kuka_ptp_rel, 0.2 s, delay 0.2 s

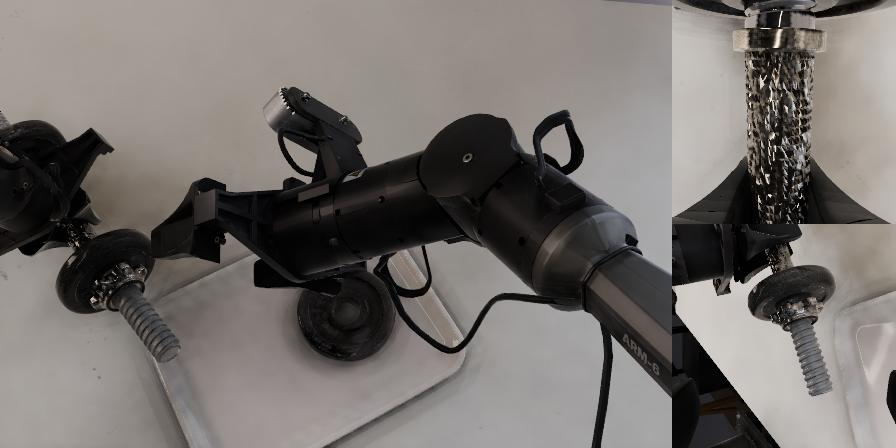R joints 26 115 -84 65 50 -19, 326 97 153, -2 80 -60, 21 -58 -78, 100. L joints -3 107 -64 -18 35 -35, 395 266 47, 26 -16 -95, 70 -65 30, 23. Camera 92 -18 647, 48 5 -88, 11 -99 0

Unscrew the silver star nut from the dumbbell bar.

R: PTP_REL {A1 0.18, A2 1.33, A3 -1.89, A4 0.07, A5 0.75, A6 0.58}
L: PTP_REL {A1 -0.20, A2 0.03, A3 -0.03, A4 0.57, A5 -0.01, A6 -1.59}
L: GRIP(0.0)
